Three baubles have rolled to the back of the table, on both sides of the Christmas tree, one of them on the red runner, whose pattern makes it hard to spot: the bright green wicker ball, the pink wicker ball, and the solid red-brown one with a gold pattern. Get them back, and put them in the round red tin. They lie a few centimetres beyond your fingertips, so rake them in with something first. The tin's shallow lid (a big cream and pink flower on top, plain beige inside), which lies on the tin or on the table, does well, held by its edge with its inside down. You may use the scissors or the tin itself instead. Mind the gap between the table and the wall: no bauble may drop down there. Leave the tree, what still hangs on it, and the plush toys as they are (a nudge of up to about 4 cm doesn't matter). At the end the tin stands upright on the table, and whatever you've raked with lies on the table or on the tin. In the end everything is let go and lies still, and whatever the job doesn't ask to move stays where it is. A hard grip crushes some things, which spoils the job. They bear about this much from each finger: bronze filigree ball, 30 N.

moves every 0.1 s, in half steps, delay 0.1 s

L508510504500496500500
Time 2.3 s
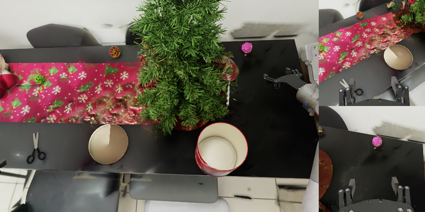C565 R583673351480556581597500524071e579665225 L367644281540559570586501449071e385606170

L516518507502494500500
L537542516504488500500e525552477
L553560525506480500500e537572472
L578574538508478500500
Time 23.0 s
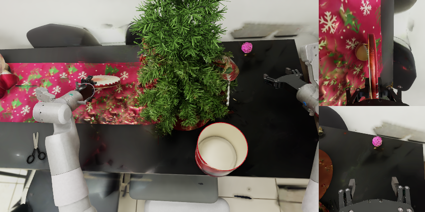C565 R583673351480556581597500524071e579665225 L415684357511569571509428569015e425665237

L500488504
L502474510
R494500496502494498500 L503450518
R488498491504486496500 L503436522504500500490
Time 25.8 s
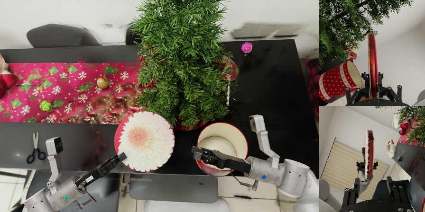C565 R507651279405482524494589544052e586660185 L462647279586487549510409460015e407645169

R490496496492494504500e522492509 L516504493
R496504496 L506502496
hold
hold
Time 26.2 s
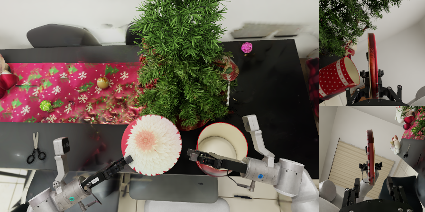C565 R505650278404481522491591539052e587660186 L465647278588488547508409460015e407645169

hold
R488498501
R474494505
R455486510500500500492
R443482511500500502492e495510526
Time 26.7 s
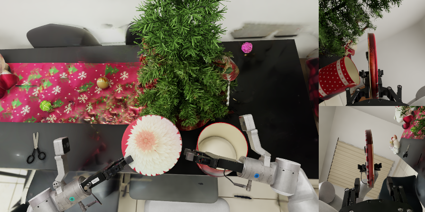C565 R501651279404482522492592539051e586661188 L465647278588488547508409460015e407645169

R449482510502500502491e507504526
R464492506502500498495
R482492503502500500460
R492492502502500502460
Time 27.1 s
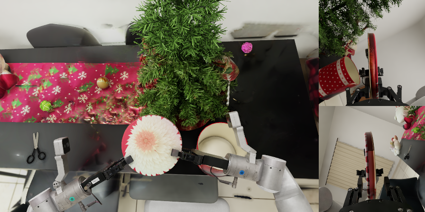C565 R492649281404482522492592539029e585663191 L465647278588488547508409460015e407645169

R498496502500500502472e514494507
R500500502500500500486e516494507
R500502502500500498486
R500502502500500498486
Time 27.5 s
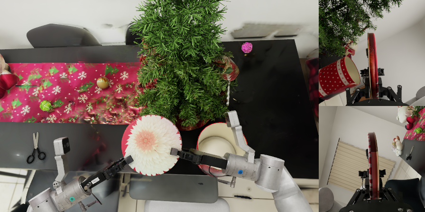C565 R492648281404481521490592539015e586663192 L465647278588488547509409461015e407645169

hold
hold
hold
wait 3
L500498500500500500531
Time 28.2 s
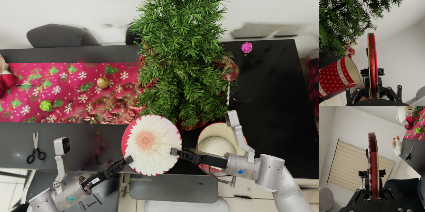C565 R492648281404481521491592539015e586663193 L465647278588488547509409461015e407645169

L500498500500500500531
L500498500500500500526
R500494498 L496502502500500500507
R514496495e524486499 L486504495e482482497
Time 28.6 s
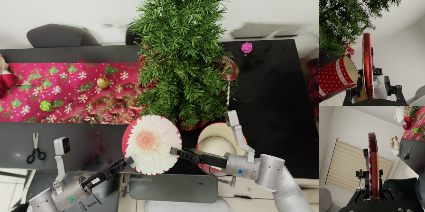C565 R492648281404483522492592539015e587662192 L465647277588488546508409460044e406645169

R526502493e534480496 L476506491e478474493
R557512487500504500490 L463512486
R581514484500506502490 L453514486
R609514483498516502490 L453524512502496510507
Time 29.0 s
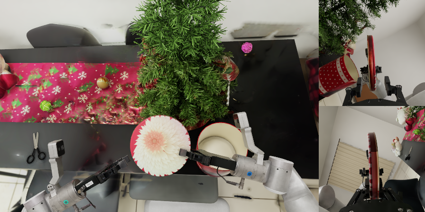C565 R500648280405480523490591540015e592658189 L460647275588487546507409460044e403641169

R629512486496524502490 L458532538501494518507
R637512485494528504490 L457540570505492526513
R637514489494530504490 L453548592506492532509
R638518499492532504490 L449552608508492534516
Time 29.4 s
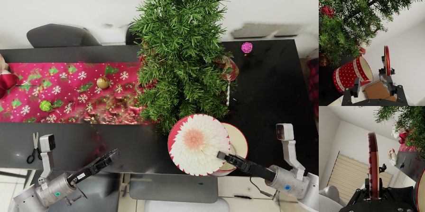C565 R526649278411477539494591541015e599646176 L451655284587499549522411459055e399642175

R640518507490534504490 L446556614508490536512
R639520525488538503490e470490454 L446558616508490536509
R636522537488542503490e464508466 L446556616508490536500
R627524558486546503490 L444558615508490538500
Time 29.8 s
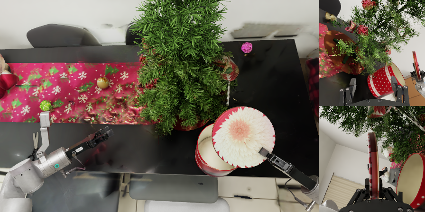C565 R554652282424479561502594535015e597640166 L441667306581518555546422457069e392646192

R617528572484546501490 L444558613506490538500
R594528595482544499490 L442556613506490542500
R577530612480544499490 L440556613506492548500
R550526623480540499490e469566555 L440552613505492552500
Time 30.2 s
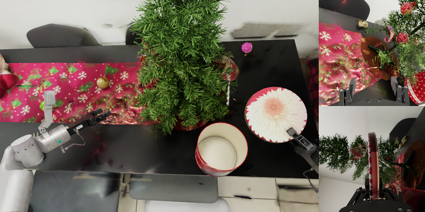C565 R576659299448490585511598519014e592646167 L429681329569539561570442458069e388647210

R534524630478538499490e469570571 L438550613507492554500
R519514637478534501490 L441546607507494554500
R507508639476530503490 L443544601505494554500
R499506640472528503490 L456532586504496546500
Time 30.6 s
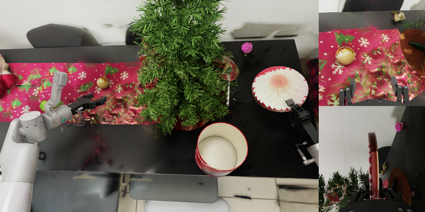C565 R584669328476512596515599491014e587659185 L414694352542562566590480461069e389645229

R493504642470526503490 L467522568502496536500
R485498645470522505490 L478514547503498524500
R479494647468520504490e463512680 L489510529501498514500
R475490645466518504490e455492688 L491506514502498506500
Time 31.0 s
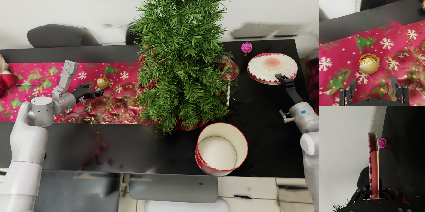C565 R584676354494539592510592462014e583663214 L409698362528568568593498463069e392644238

R467484645468516506490 L498502506
R468482625474512507490
R471480605478508505490
R481484571486506503490
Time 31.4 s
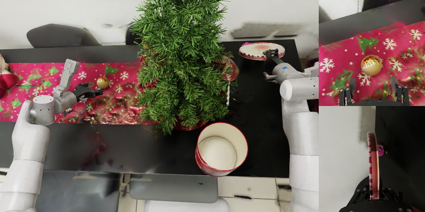C565 R579677375500557582502582443014e577659241 L409698363528568568593499463069e393644239

R484484547492504504490
R491494522
R496494508
R498496502
